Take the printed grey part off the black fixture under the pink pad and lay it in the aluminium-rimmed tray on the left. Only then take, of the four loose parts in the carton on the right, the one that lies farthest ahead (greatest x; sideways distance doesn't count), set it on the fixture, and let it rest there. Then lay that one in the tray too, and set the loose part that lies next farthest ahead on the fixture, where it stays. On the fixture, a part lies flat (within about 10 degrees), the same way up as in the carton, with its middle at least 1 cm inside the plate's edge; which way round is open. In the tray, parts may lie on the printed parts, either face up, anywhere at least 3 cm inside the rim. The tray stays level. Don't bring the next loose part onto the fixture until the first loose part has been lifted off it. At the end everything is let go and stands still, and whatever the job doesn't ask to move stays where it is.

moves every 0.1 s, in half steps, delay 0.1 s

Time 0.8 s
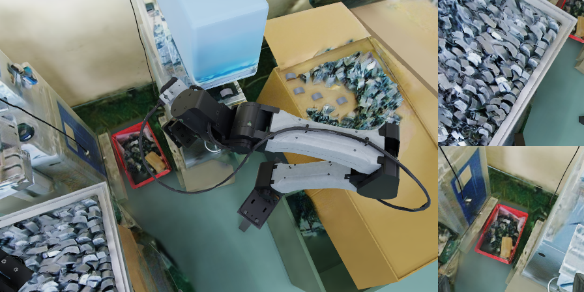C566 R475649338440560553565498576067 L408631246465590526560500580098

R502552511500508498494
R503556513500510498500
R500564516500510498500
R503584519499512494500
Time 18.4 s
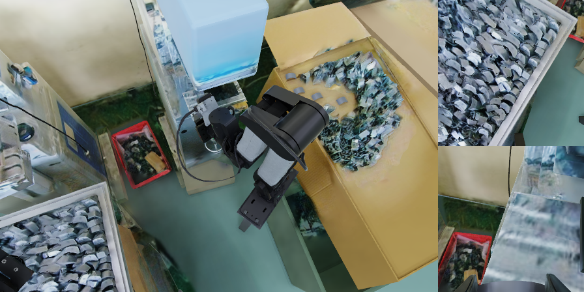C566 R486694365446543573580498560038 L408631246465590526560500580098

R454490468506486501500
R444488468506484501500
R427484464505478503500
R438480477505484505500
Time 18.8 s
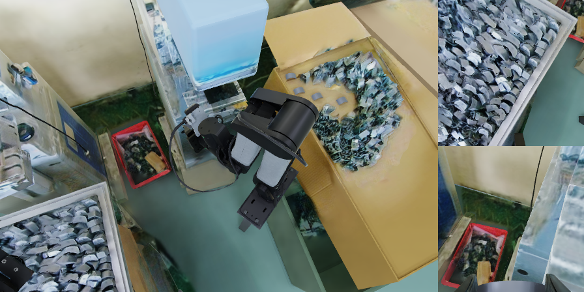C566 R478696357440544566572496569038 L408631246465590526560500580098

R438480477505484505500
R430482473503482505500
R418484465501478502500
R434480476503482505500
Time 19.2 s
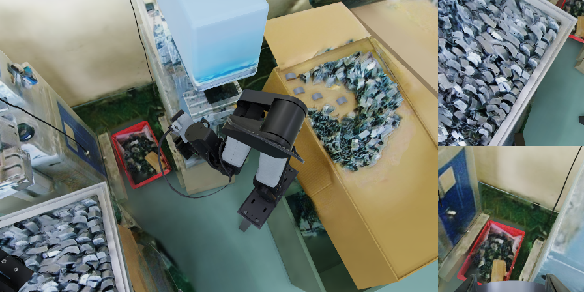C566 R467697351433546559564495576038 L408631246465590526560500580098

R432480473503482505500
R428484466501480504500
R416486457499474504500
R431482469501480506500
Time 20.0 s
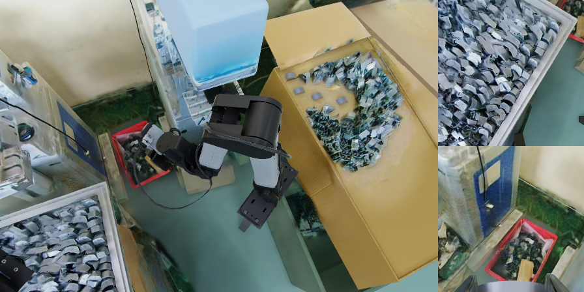C566 R447699340425550544548495588038 L408631246465590526560500580098

R438492450499478504500
R437494446499478506500
R429498435499476506500
R443494447499480506500
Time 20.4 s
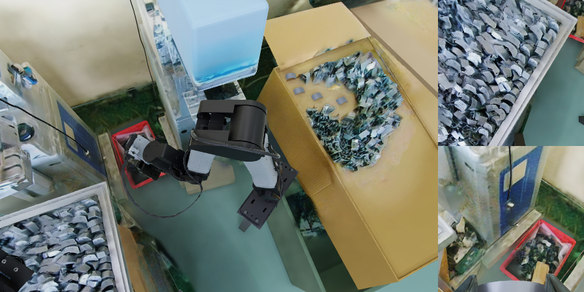C566 R438702332422552535539496592038 L408631246465590526560500580098

R443494445499480506500
R442498441499480506500
R437504429499476506500
R450500443499480506500
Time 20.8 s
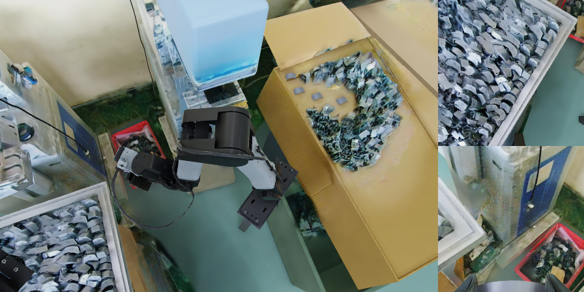C566 R431705322419552527530496595038 L408631246465590526560500580098

R453500441499482506500
R448500436498482508500
R442504424498478508500
R453500441498482508500
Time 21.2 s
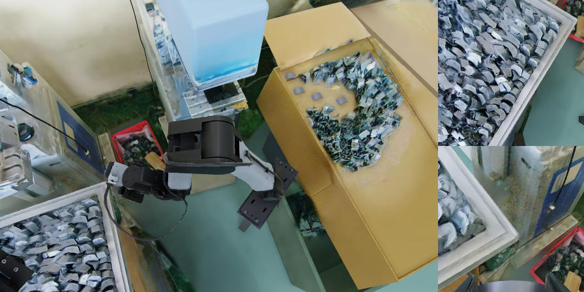C566 R424709313418553519521497598038 L408631246465590526560500580098

R453498441498484508500
R450498434498482508500
R445502421498480508500
R458500436498484508500
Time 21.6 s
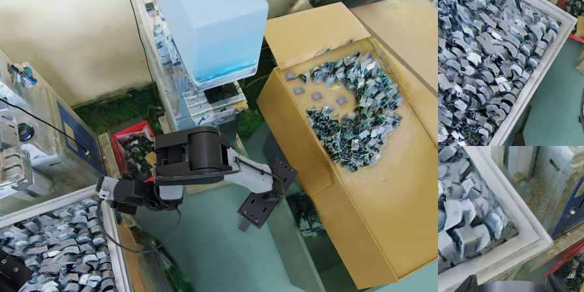C566 R418712303416553513513497599038 L408631246465590526560500580098

R459502439499484506500
R456504434499482506500
R449506422496480507500
R460502435496482507500
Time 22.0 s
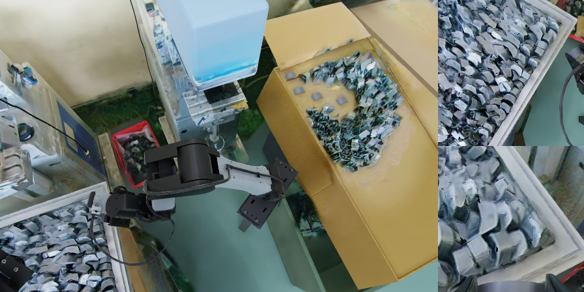C566 R412716293416553506506497600038 L408631246465590526560500580098

R463504433497482505500
R460504428497482505500
R453508416497480505500
R464502429497482505500
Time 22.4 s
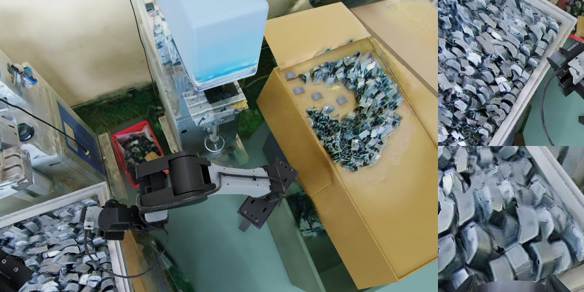C566 R407720283415553500499498600038 L408631246465590526560500580098

R463504431497482505500
R459506430497482505500
R457510424497482505500
R462516421497480505500
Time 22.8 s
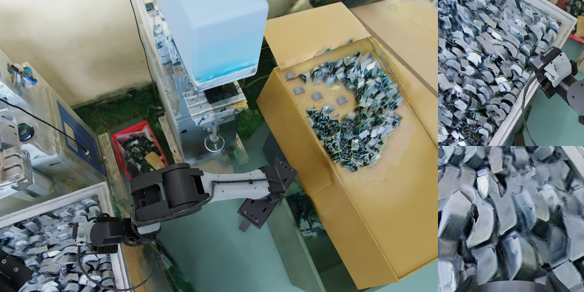C566 R402725273416554494492499600038 L408631246465590526560500580098

R464514427497482505500
R470514439497484505500
R473510450497486505500
R477506459499486506500
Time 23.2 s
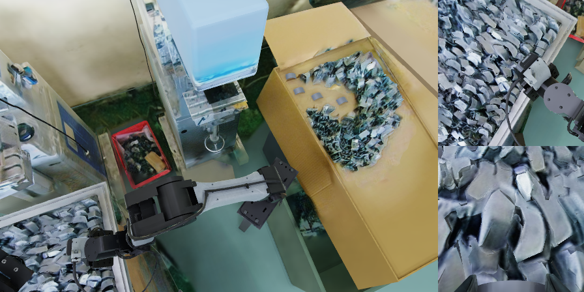C566 R397731263417554488485500599038 L408631246465590526560500580098

R479504466499488506500
R483502469499490506500
R484498473499490506500
R485496476499490506500
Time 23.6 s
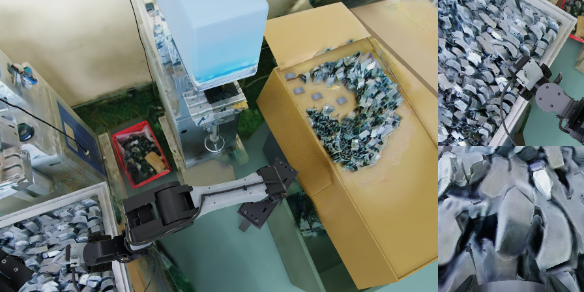C566 R396734260417553485483500599038 L408631246465590526560500580098

R487498478499492506500
R486500480499492506500
R488500481499492506500
R488494481499492506500
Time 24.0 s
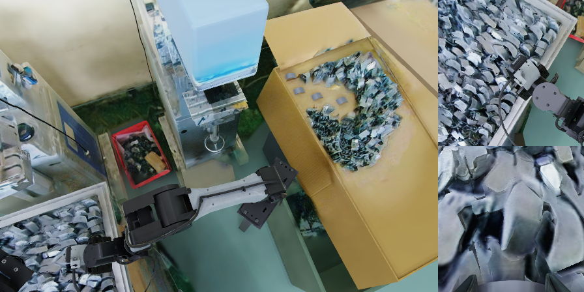C566 R395737259417554485482501598038 L408631246465590526560500580098

R490490483499492506500
R492490484499492506500
R494490484499492504500
R494490484499492504500
R494490484499492504500
R494490484499492504500
R494490484499492504500
R494490484499492504500
R494490484499492504500
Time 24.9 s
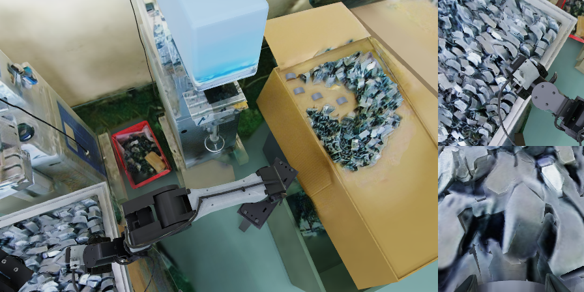C566 R394737258417553484482501598038 L408631246465590526560500580098

R495492486501492504500
R496492491501494504500
R495492495
R495492497
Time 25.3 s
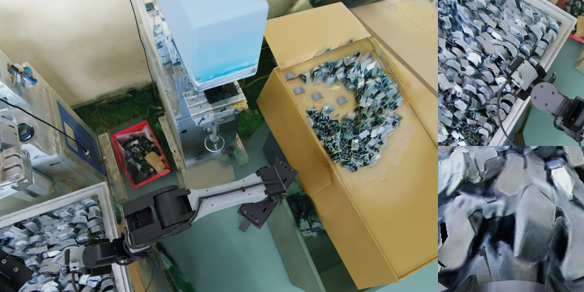C566 R394737257417553482479501598038 L408631246465590526560500580098

R495492497
R496492499
R496492499
R496494499
R496494499
R496494499
R496492499
R496494499
R496494499
R496492499500500502521
R496492499500500502521
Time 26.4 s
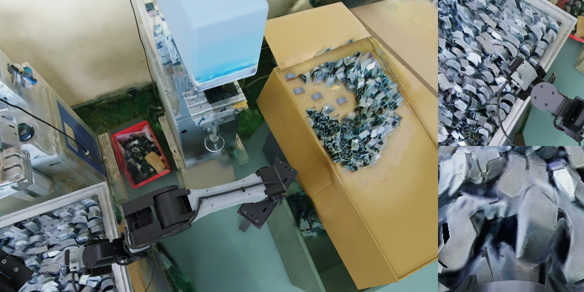C566 R394737257417553482479501598042 L408631246465590526560500580098

R496492499500500502512
R496492499
R496492499
R496492499
R508468508500502502500
R518442519500504502500
R539416551500512500500
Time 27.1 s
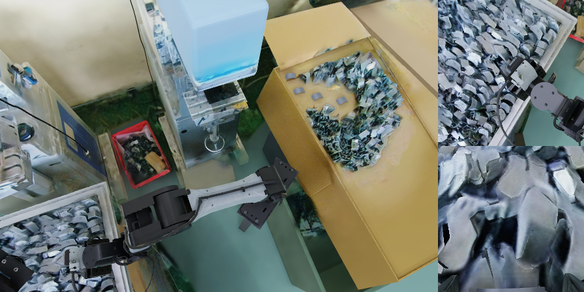C566 R395737257417553482479501598058 L408631246465590526560500580098

R541384576500520502500
R535382585499524506500
R530402596499528506500
R538432598500530502500
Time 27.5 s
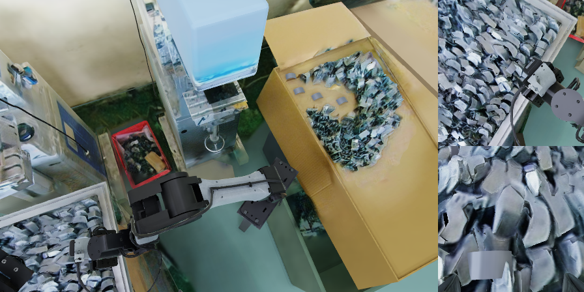C566 R402725264417554486483500599058 L408631246465590526560500580098

R534456578500524500500
R533454576498524501494
R536448581497526503494
R542442590497528503491
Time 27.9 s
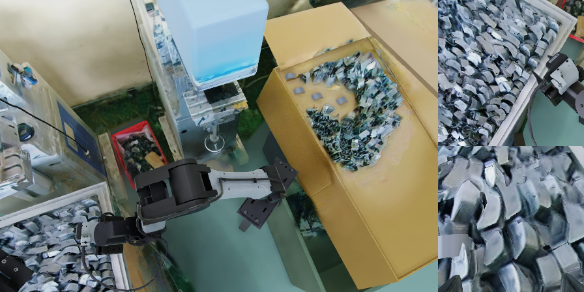C566 R408721275418557493492500600054 L408631246465590526560500580098

R530446577499526504494
R533450576499526504500
R542456580499526504500
R554456591500530502500
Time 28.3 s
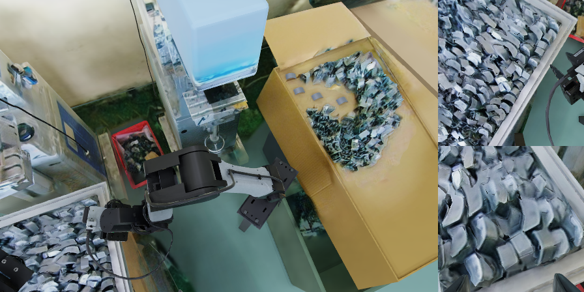C566 R413715284417556501501500600047 L408631246465590526560500580098

R541460578500526502500
R541458576499526504500
R549460578500526502500
R560464591500530502500
